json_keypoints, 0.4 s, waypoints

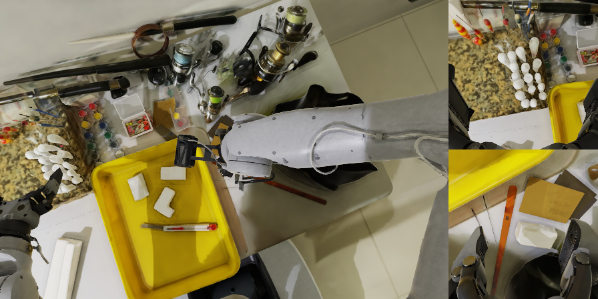R 366 -141 81, 11 17 -98, 87 -49 1, 82. L 460 242 231, 81 -14 -58, -17 -99 0, 121. Camera 298 -105 907, 9 -5 -99, -39 -92 1
{"right": {"points": [352.6, -161.6, 198.8, 321.1, -116.4, 80.5, 410.4, -166.0, 82.0]}, "left": {"points": [363.3, 257.8, 299.8, 448.0, 172.2, 230.3, 471.7, 310.8, 230.8]}}

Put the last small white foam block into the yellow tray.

{"right": {"points": [343.3, -207.1, 181.5, 317.8, -155.8, 64.3, 399.2, -218.2, 64.1]}}
